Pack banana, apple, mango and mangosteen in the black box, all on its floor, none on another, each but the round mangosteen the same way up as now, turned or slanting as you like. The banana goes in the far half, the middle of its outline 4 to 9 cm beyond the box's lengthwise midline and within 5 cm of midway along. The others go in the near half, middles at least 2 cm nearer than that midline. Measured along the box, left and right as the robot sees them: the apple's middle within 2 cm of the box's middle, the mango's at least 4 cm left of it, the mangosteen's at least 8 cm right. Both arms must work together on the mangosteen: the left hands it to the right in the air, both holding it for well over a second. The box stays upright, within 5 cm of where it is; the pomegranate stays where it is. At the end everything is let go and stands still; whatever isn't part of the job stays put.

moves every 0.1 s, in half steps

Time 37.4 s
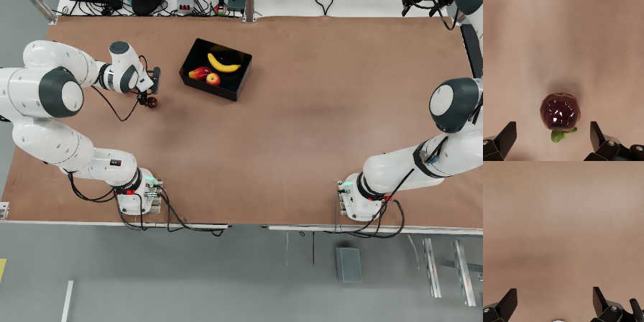C575 R651679425502600493600498494089e638630314 L380779406494600501495500400085e374630323

L490506480
L490506480
L492502486
L498500490
L502496496
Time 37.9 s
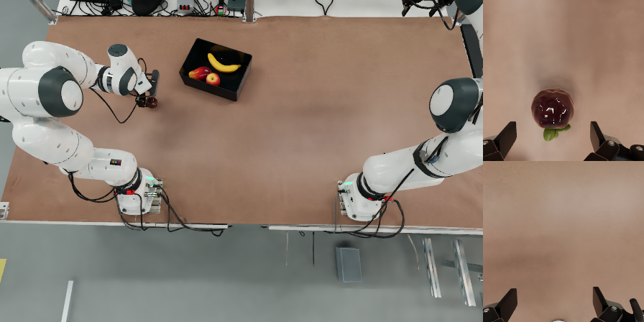C575 R651679425502600493600498494089e638630314 L378781404494600500493499400085e374630323

L506494498
L504492500
L502492500
L500492500
L500492500
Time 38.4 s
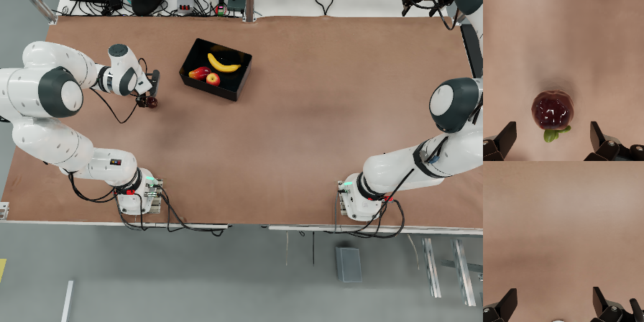C575 R651679425502600493600498494089e638630314 L378780404494600500493500400085e374630323

L500494500
L500496498
L502500496
L502502494
L502502494
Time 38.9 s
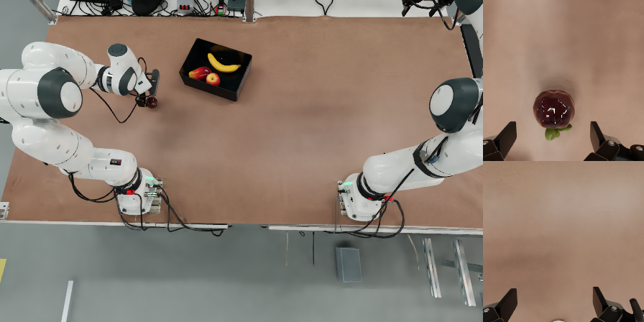C575 R651679425502600493600498494089e638630314 L378780404494600500493500400085e374629322

hold
hold
hold
hold
L502504500500500508500
L502510502500500514500
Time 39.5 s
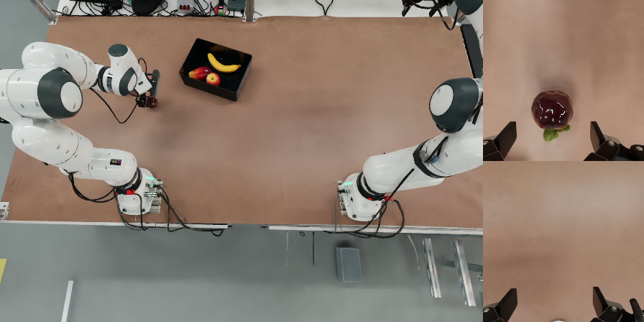C575 R651679425502600493600498494089e638630314 L379780404493600500493500400085e374630323

L502524506503498532500
L504540508503496548500
L508552514503496552500
L517560522503496552500
L511564530501498538500
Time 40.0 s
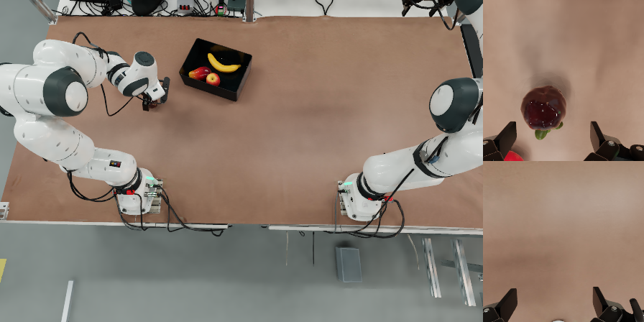C575 R651679425502600493600498494089e638630314 L378782401469595502494500400085e376630325

L503566534501500528500
L493562532500500516500
L483558528502500510500
L483544526502500506500
L489532524
